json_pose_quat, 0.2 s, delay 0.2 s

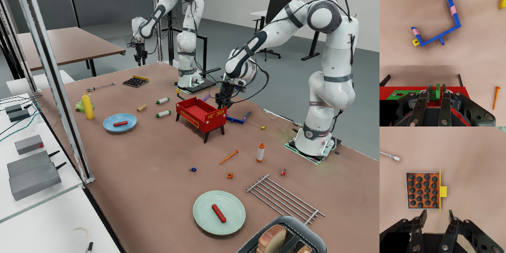R 206 -846 150, 0 0 -100, -93 -37 0, 51. L 217 71 114, 26 -5 -96, 6 100 -4, 22. Camera 1126 908 806, -53 -65 -55, -78 63 0
{"right": {"position": [0.206, -0.846, 0.150], "rotation": [0.000, -0.827, 0.563, 0.002], "gripper": 0.051}, "left": {"position": [0.217, 0.071, 0.114], "rotation": [0.131, 0.028, 0.991, -0.022], "gripper": 0.022}}

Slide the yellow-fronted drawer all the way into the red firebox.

{"right": {"position": [0.207, -0.849, 0.142], "rotation": [-0.004, -0.826, 0.563, -0.001], "gripper": 0.047}, "left": {"position": [0.212, 0.070, 0.136]}}
